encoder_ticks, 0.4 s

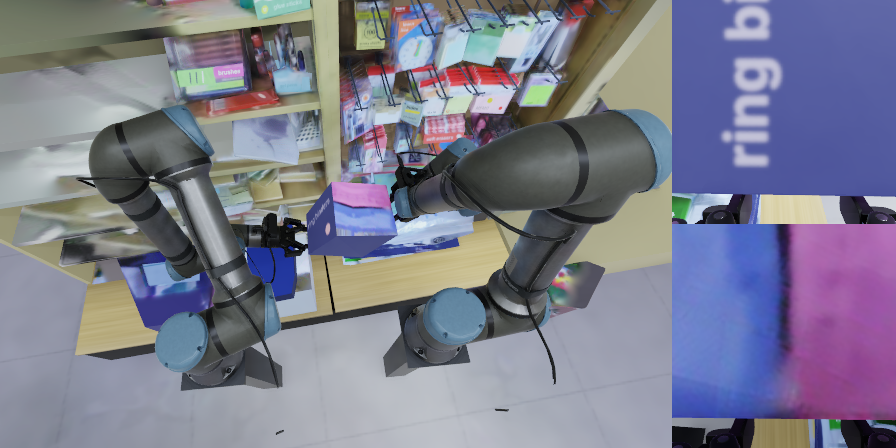R joints -84 -104 -139 -26 122 272, 382 -238 844, -3 55 -83, 100 7 1, 60. L joints -71 -143 -138 -29 26 133, 371 22 725, 2 -95 -30, -100 -2 1, 60. Camera -154 -39 1804, 47 -2 -88, -9 -100 -2
1094,862,467,1752,3437,5141,60,1243,416,477,1716,2340,3567,60

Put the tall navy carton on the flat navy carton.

1131,868,460,1778,3429,5177,60,1280,423,474,1656,2357,3626,60
